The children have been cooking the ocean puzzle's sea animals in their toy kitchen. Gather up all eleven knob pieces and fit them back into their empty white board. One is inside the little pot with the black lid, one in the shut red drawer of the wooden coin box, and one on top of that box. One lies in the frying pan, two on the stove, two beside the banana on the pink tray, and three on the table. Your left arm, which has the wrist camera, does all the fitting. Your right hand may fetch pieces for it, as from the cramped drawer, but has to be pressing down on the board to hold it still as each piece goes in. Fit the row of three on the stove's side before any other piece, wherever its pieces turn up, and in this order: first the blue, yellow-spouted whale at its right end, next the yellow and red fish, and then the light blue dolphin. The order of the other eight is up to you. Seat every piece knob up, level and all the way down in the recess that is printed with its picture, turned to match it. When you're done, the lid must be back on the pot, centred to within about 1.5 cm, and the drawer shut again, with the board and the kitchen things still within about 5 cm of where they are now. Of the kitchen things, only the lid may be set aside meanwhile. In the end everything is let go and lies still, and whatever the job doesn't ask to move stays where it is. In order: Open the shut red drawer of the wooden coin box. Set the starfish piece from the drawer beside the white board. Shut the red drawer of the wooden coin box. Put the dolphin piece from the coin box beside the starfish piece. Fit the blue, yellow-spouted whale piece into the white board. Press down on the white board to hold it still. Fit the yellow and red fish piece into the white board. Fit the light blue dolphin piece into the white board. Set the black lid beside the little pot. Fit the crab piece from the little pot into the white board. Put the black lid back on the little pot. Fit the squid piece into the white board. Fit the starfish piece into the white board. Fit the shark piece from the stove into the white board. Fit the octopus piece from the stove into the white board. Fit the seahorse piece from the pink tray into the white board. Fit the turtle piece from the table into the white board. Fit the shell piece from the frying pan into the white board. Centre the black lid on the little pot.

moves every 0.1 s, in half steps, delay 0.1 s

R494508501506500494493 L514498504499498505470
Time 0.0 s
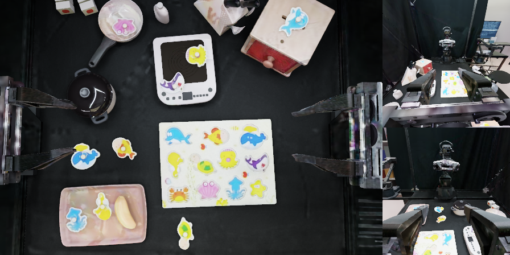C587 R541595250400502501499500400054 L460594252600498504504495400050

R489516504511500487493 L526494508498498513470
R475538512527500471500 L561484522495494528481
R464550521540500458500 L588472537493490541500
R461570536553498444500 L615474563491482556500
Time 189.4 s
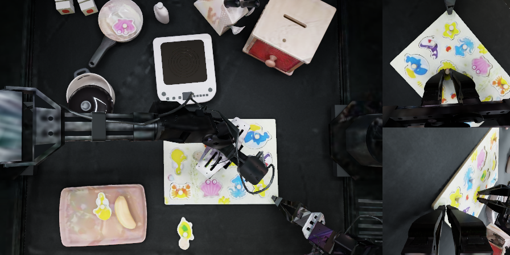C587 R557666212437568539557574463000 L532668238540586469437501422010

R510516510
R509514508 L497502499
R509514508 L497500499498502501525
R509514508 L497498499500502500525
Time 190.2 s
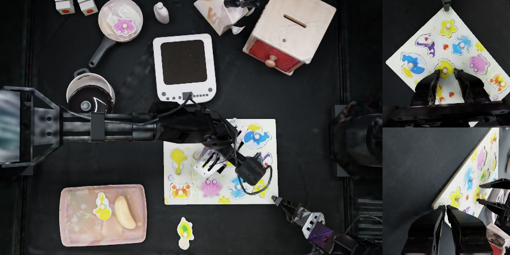C587 R557666212437568539557574463000 L529666237536588469435500424034

R509514508 L458434483522540490500
R510514506 L433446467528552488500
R509514508 L401462453535570489500
R509516508 L381470446542586489500
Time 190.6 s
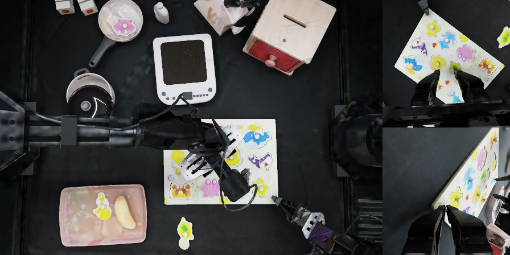C587 R557666212437568539557574463000 L518658234532591473416513447034

R510516510 L375478447543596491500
R509516508 L373486448543598494500
R509516508 L375492452537600497500
R510516510 L376496454537602500500
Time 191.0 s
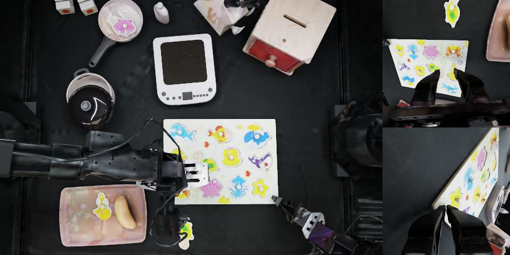C587 R557666212437568539557574463000 L492656224520597483404523517034

R510516510 L375500455533602504500
R509516508 L373500451531604505500
R510518510 L371504452526602508500
R510518510 L370506450524598509500
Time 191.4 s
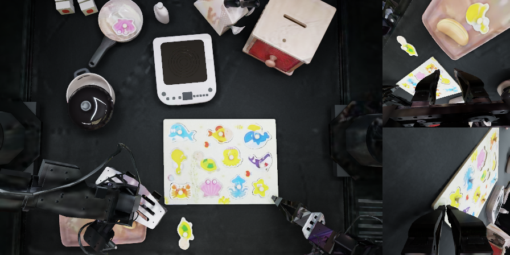C587 R557666212437568539557574463000 L472655216510599491429514569034

R509516508 L383510457519582512500
R509516508 L397512462516570512500
R509516508 L424520472510552510500
R509516508 L440526479507540508500
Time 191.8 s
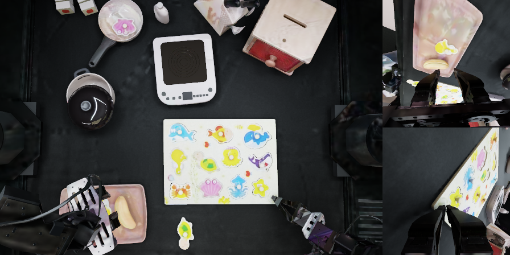C587 R557666212437568539557574463000 L453656209502600498465503594034

R509516508 L465528488503524505500
R509516508 L480528493502514503500
R509516508 L491520496502508503500
R511516507 L495516496502504503500
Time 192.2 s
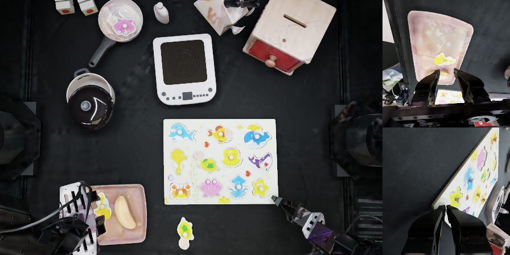C587 R557666212437568539557574463000 L449659208501600499475501597034

R511516507 L498514497
R509518508 L497514499
R509518508 L497514499
R510516506 L499514498
R509516508 L497510499
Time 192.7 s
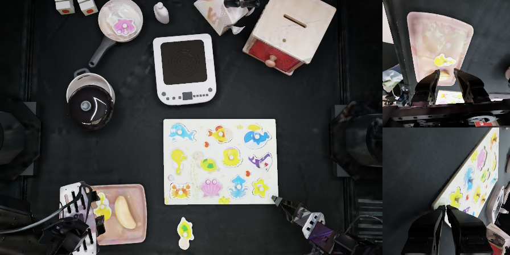C587 R557666212437568539557574463000 L448660208500600499475501597034

R509516508 L499504498
R509514508
R509514508
R509514508
R510514510
R510514510 L502508496
R509512508 L503516494
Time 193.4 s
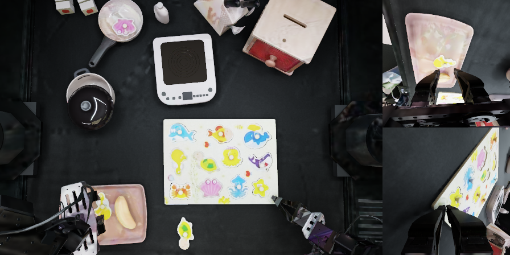C587 R557666212437568539557574463000 L448661208499600500476500597034

R509512508 L503522494
R510512510 L501524495
R509512508 L500524496
R509514508 L499524498
